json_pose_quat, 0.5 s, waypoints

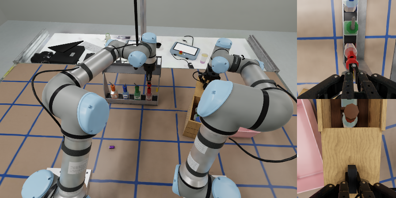R 624 -423 197, 0 1 -100, 27 96 1, 17. L 619 -50 221, 0 0 -100, 100 -2 0, 7. Camera -110 -63 949, 63 1 -78, 4 -100 1
{"right": {"position": [0.624, -0.423, 0.197], "rotation": [0.002, -0.138, -0.990, -0.003], "gripper": 0.017}, "left": {"position": [0.619, -0.050, 0.221], "rotation": [0.002, 0.715, 0.699, -0.001], "gripper": 0.007}}

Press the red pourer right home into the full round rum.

{"right": {"position": [0.618, -0.422, 0.197], "rotation": [0.001, -0.138, -0.990, -0.003], "gripper": 0.000}, "left": {"position": [0.622, -0.050, 0.204], "rotation": [0.003, 0.715, 0.699, -0.002], "gripper": 0.000}}
